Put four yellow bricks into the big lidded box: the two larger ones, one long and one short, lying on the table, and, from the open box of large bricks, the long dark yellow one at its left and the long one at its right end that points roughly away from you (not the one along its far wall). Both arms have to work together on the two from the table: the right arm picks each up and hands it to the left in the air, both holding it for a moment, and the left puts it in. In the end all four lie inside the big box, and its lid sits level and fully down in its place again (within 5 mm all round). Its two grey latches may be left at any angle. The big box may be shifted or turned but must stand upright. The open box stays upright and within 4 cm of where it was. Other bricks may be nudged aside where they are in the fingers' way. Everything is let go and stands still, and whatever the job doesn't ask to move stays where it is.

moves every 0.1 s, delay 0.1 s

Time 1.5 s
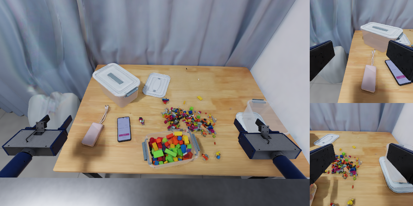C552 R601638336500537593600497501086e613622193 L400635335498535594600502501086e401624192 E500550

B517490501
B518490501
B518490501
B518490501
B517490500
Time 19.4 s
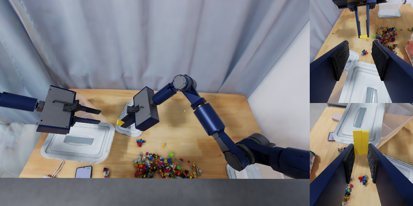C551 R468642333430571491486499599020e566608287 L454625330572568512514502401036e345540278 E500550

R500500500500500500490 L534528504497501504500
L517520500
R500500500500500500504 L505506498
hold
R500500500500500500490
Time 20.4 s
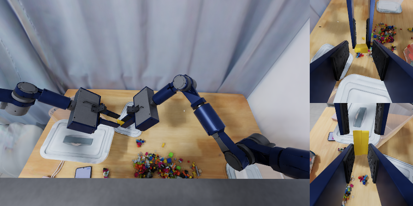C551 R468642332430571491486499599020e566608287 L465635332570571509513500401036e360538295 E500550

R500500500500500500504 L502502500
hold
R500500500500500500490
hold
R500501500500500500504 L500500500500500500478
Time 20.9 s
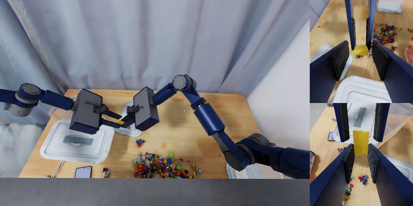C551 R468642332430571491486499599020e566608287 L466636332570571509513500401036e361539296 E500550

L500501499500500500478
R500500500500500500490 L500500500500500500491
L500500500500500500495
R500500500500500500504 L500500500500500500495
L500500500500500500495
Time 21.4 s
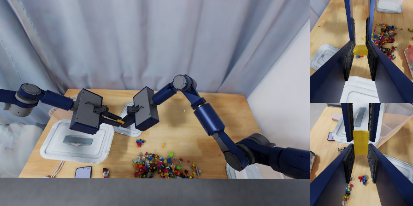C551 R468642333430571491486499599020e566608287 L466636332570571509513500401020e361539296 E500550

R500500500500500500490 L500500500500500500505
hold
R500500500500500500504
hold
R500500500500500500514
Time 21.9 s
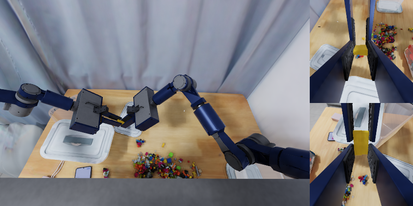C551 R468642333430571491486499599020e566608287 L466636332570571509513500401020e361539296 E500550

R500500500500500500514
R500500500500500500506
hold
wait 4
R514495502 L486493501499498501500
R528489504 L473485502498495502500
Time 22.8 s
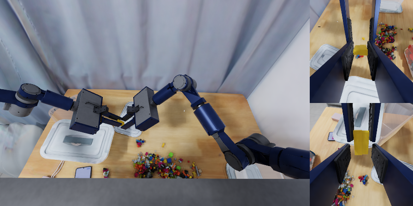C551 R471641333430571491486499599033e569609288 L464636332569572509514499401020e362536295 E500550

R543493505 L459494513493486506500
R553498504 L449507522487477510500
R555505502503497496500 L446512527486474512500
R553510500506493493500 L447513527486474513500
R540515497510487487500 L447514526485474513500
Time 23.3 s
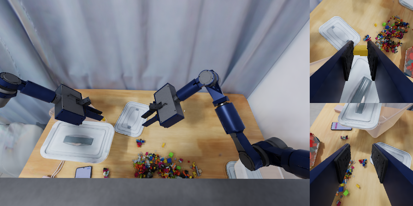C551 R496641334434575491481496598033e581612289 L439639343550585516553485416020e368521294 E500550

R527517495513482483500 L447514526485474512500
R516516494514481482500 L446514525485474512500
R510517494514481482500 L446515525485474513500
R507517493514481482500 L447517524485475513500
R507516493514481482500 L448518523485475513500
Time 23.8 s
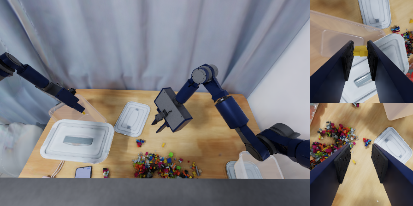C551 R505650330465594494445485582033e583606295 L410646357522597508589483458020e390518303 E500550

R507516493515481482500 L461531517488480510500
R507516493515481482500 L474544512491486507500
R506519494514480482500 L490553503494493504500
R506521495514480482500 L502555499
R508530498514482483500 L506555496
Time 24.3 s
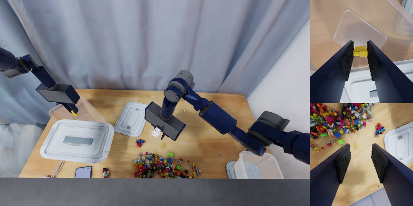C551 R509659327494599511418489556033e578602296 L398665363510599499598490481020e402537314 E500550

R509539501513482484500 L505555497
R508547507509488489500 L505551497
R506552511505494495500 L505547497
R506546511501498498500 L505541497
R504538509 L504536497
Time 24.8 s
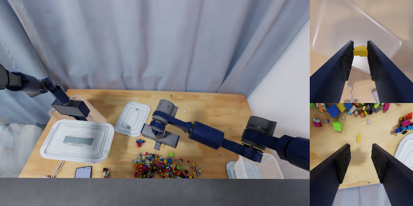C551 R514684331510596528406500535033e575605292 L401692363510599498598490481020e402560315 E500550

R502520506 L502520498
R501505501 L501507497
L500501500
hold
hold
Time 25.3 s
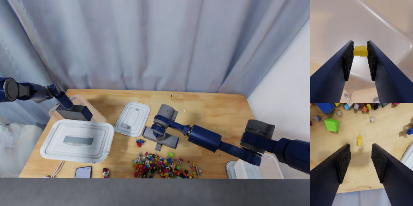C551 R514689332510595528407500536033e574607291 L401698362510599498598490481020e402568315 E500550

hold
hold
R504513506501505500491 L500500500500500500514
R508525512501510500491 L500500499500500500514
R509528510500508500500 L500500500500500500506
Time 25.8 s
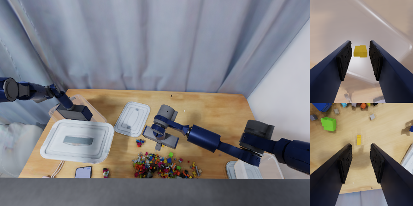C551 R516694335512595528409500542026e573607290 L401698362510599498598490481033e402568315 E500550

R506526508500505500500
R504522506
R502517505
R501510503
R500505501
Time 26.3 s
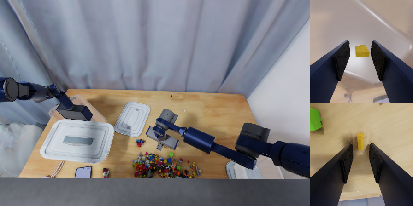C551 R518703338514595527411500546025e570608288 L401698362510599498598490481033e402568315 E500550

R500503500
hold
hold
hold
R500500500500500500481 L498485500
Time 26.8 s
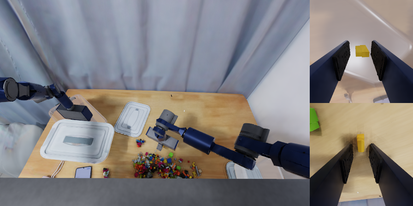C551 R518704338514595527411499546025e569608288 L401698362510599498598490481033e402566315 E500550

R500500500500500500481 L497470500
R500500500500500500494 L496456504
L495449503
L494447503
L494447503
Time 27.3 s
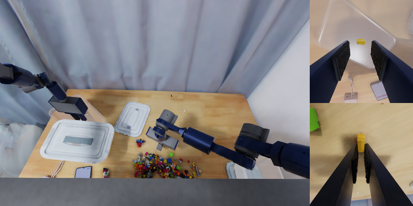C551 R518704338514595527411499546008e569608288 L400679362510599498598490481033e401549315 E500550

L495447503
L495447503
L495454503
L496461502
L498479501
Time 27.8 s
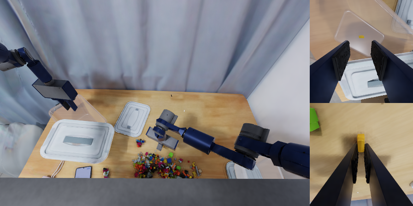C551 R518704338514595527411499546008e569608288 L397651363510599498598490481033e401529311 E500550

L499494501
hold
hold
R497484496 L510495494502506495492
R495468491 L520491489504512491492
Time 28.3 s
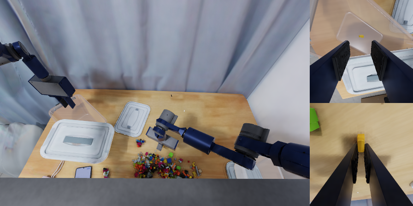C551 R518703338514595527411499546008e569607288 L397649363511599498597489479031e399525310 E500550

R493454487 L530485485506517488500
R493446485 L536482482507521486500
R490443486499501501500 L538480481509521486500
R488443486498502503500 L538481480511521486500
R479447490493509509500 L539481480512521487500
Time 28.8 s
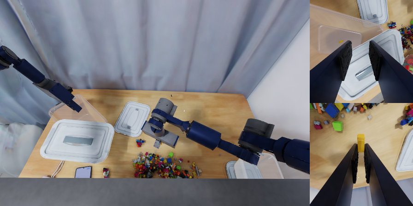C551 R513674330512596526412499548009e571605292 L416641351536593503576472441027e382517300 E500550

R470452493489514515500 L539481481513521487500
R465462498487517519500 L539480480514520488500
R464471501486519521500 L538481479515519489500
R465478504485519521500 L538481479516519489500
R466482504485519521500 L538481479516519490500
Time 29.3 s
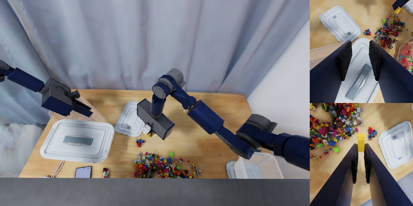C551 R496655329483599503434487574009e567601293 L437631340557581508541480411027e364520290 E500550

R466483504485519521500 L538482478516518491500
R466483504485519521500 L538483478517518492500
R466483505485519521500 L537497485513513494500
R466483505485519521500 L535512492507507496500
R467484504485519520500 L528520497503503498500
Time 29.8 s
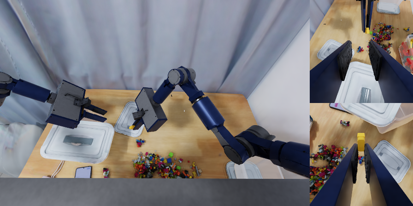C551 R479647332449585491466490594009e565604290 L455626331569572510515499401026e355528287 E500550

R468484504486518519500 L523522500
R482491502492510511500 L512513500
R495498500498502503500 L503504499
hold
hold
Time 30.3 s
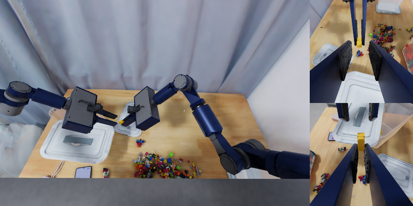C551 R469642333430571490486500599009e562609285 L462632331570571510514501401026e358536293 E500550

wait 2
L506504502
L512507504
L512509502
L510510501
L506506500
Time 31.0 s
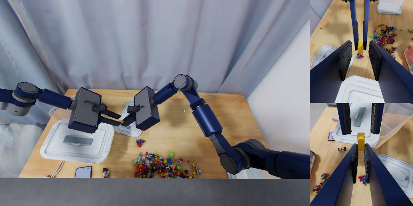C551 R469642333430571490486500599009e562609285 L467635333570570510513501401026e361538295 E500550

L502502500
hold
hold
hold
L500500500500500500480
L500500500500500500480
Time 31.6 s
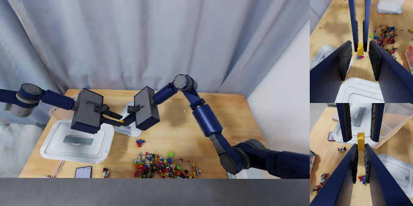C551 R469642333430571490486500599009e562609285 L467636333570571510513501401019e361539296 E500550

L500500500499500500493
hold
hold
hold
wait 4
R500500500500500500537
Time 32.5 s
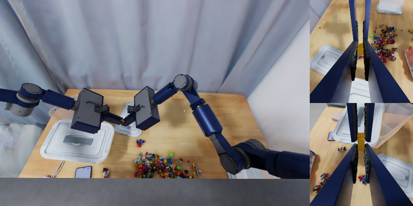C551 R469642333430571490486500599009e562608285 L467636333570571510514500401008e362539296 E500550

R500500500500500500537
R500500500500500500517
hold
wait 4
R508497501 L485493501499498501500
R516493502 L471485502498495502500
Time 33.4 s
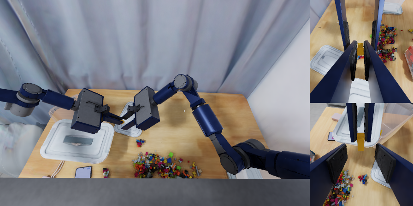C551 R469641333430571490486499599045e563609285 L466635333570571509514500401009e362537296 E500550

R524492503 L456494514495484507500
R530493504 L446507523491475511500
R535496504 L442513527490472512500
R537498503 L442514527490471512500
R538500503 L442515526489471512500
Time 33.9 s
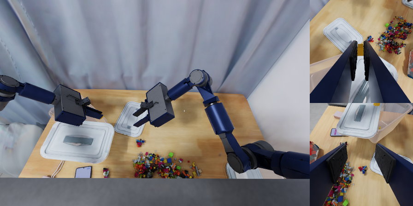C551 R486638335430571491486499599045e572612286 L438638343549585522555490417009e366521292 E500550

R538500503 L442515526489472512500
R537500503 L442515525489472512500
R537501503 L442515525489472513500
R538501503 L442517525489472513500
R538500503 L444520523489473512500
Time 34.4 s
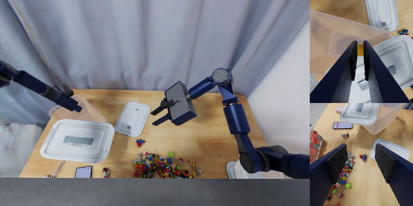C551 R503637336430571491486499599045e582615286 L410645356519596522589493456008e386513299 E500550

R538500503 L460533519492480509500
R538500504 L475545515494488506500
R538500503 L490554508496495502500
R537500503 L498556507
R537500503 L502557505
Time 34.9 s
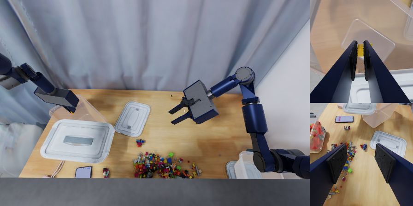C551 R523637338430571491486499599045e594617286 L394666366503599514598500481009e403531312 E500550

R538500503 L501557505
R537500503 L501553504
R535500503 L501548503
R528499502 L501542503
R523499502 L501537502
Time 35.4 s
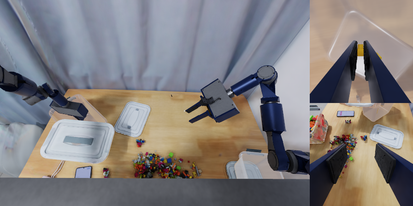C551 R542637339430571491486499599045e604616286 L395692369503599514598500481009e402556316 E500550

R512500501 L501521500
R504501500 L501507498
hold
hold
hold
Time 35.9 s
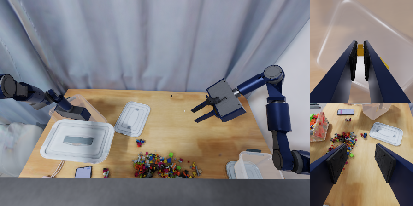C551 R546637340430571491487499599045e607616286 L395700369503599513598499481009e402566315 E500550

L500500499500499500511
L500500500500499500511
L500500500500500500505
hold
hold
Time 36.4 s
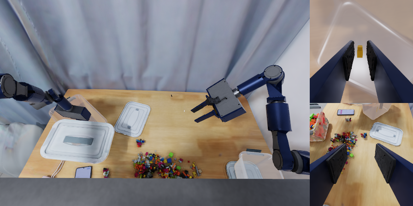C551 R546637340430571491486499599045e607616286 L395699370503599514598500481019e402563315 E500550

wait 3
L499482498
L499464495
L499448496
L499442495
L499439495
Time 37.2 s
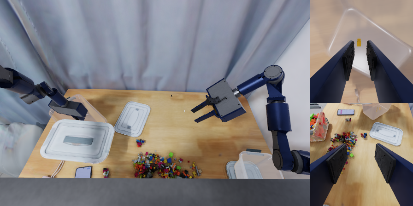C551 R546637340430571491486499599045e607616286 L396681366503599513598499481019e401545314 E500550

L498439495
L502441496502501500500
L507442496503502499500
L530458503509505495500
L550474511515509491500
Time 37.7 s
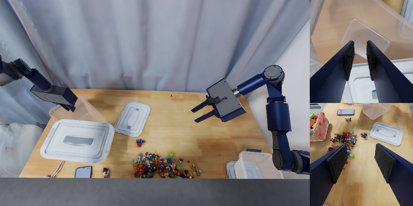C551 R546637340430571491486499599045e607616286 L398654364505598517598499479019e399522308 E500550

L560489510515509489500
L562495510515508489500
L563500502513506490500
L562500498512504490500
L562500492509502490500
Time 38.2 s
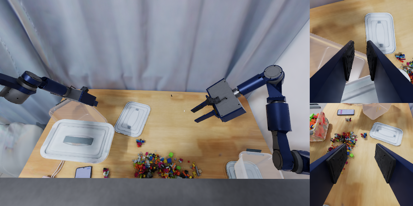C551 R546637340430571491486499599045e607616286 L430649367526588540592489463019e380525303 E500550

L561501487507501491500
L561502482505500493500
L560502479503499494500
L560502474501498495500
L558502470499497496500
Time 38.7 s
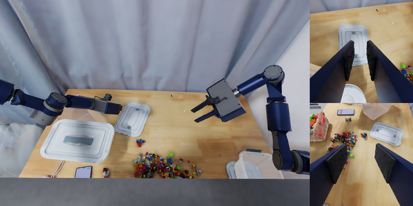C551 R546637340430571491486499599045e607616286 L465649358538578550590479462019e382542308 E500550

L555502465497496498500
L552502462495495499500
L548502457492494501500
L545502453490493502500
L539501449488493504500
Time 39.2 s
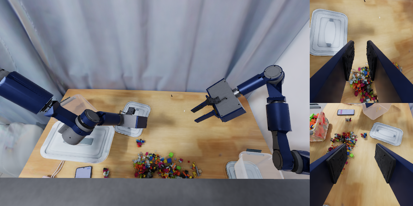C551 R546637340430571491486499599045e607616286 L489650339535582545593475474019e405542313 E500550

L534502445486493505500
L527501442484493506500
L522502438481493507500
L515502436479493508500
L510502435478493508500
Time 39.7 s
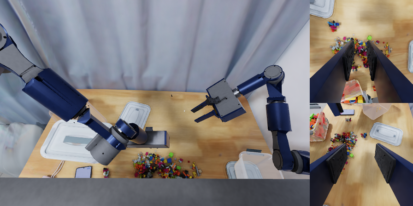C551 R546637340430571491486499599045e607616286 L504651309520595522598481493019e433534309 E500550

L503501434477494507500
L499502433476496507500
L495503434475497506500
L492504433474498506500
L494519441479498505500
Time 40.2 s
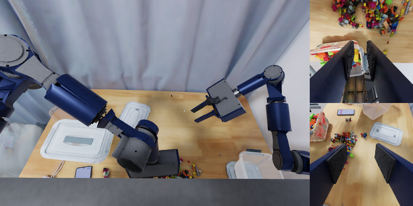C551 R546637340430571491486499599045e607616286 L504652271506597476600496507019e439545308 E500550

L496533448484498503500
L498538463492500502500
L501539477
L501523489
L500506496
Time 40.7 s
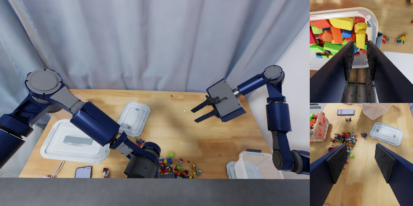C551 R546637340430571491486499599045e607616286 L503669255503593463600500508019e443561307 E500550

hold
hold
L500509498499499499500
L499518496
L499512497
L500503498
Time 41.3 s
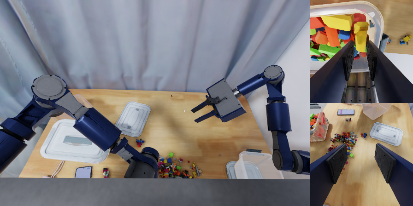C551 R546637340430571491486499599045e607616286 L502673254504592462600500509019e443563307 E500550

hold
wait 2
L500500500500500500506
L500500500500500500506
hold
hold
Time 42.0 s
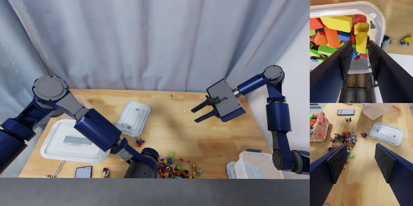C551 R546637340430571491486499599045e607616286 L503673254504593462600500509024e443564307 E500550

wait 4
L500502499
L500504499
L500504498
L500502498
L500502498
L500504498
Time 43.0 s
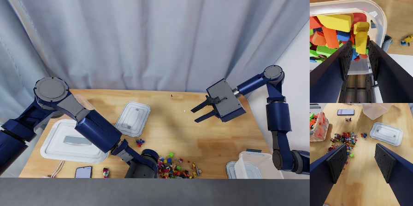C551 R546637340430571491486499599045e607616286 L503674254504592462600499510024e444565307 E500550

L500504498
L500502499
L501503499
L501504498
L500504498
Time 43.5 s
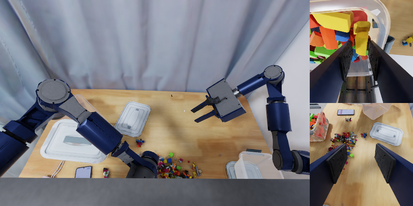C551 R546637340430571491486499599045e607616286 L503676253504592462600499509024e444566306 E500550

L500503499
hold
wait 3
L500501499
L500503498498500500500
L500504497
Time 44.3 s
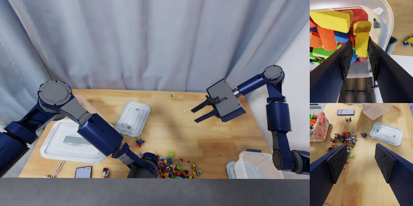C551 R546637340430571491486499599045e607616286 L503677252504592462600499509024e445567306 E500550

L501504496498500500500
L501504497498500500500
L500504498498499500500
L500502499
hold
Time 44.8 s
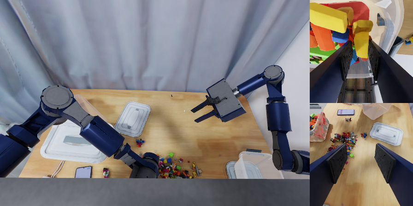C551 R546637340430571491486499599045e607616286 L503679251504591458599500510024e444570306 E500550

hold
hold
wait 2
L500500500500500500485
L500500500500500500485
L499500500500500500492
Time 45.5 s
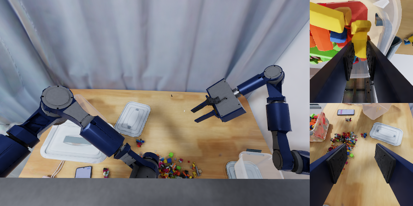C551 R546637340430571491486499599045e607616286 L504679251505591458599499510018e444570306 E500550

L500500500500500500493
L500500500500500500493
hold
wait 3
L500491504
L499481509
